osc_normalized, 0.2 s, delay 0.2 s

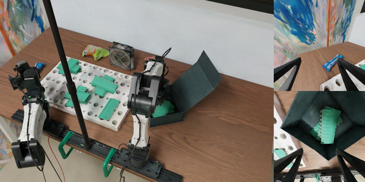R 300 -202 117, 7 0 -100, -18 -98 -2, 83. L 121 445 207, 36 93 -6, 93 -36 -6, 91. Camera -445 -429 1050, 61 26 -75, 40 -92 1

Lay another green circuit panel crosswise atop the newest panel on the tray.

[0.009, -0.031, -0.090, 0.003, 0.012, -0.004, -0.76, 0.000, 0.000, 0.000, 0.000, 0.000, 0.000, -1.00]
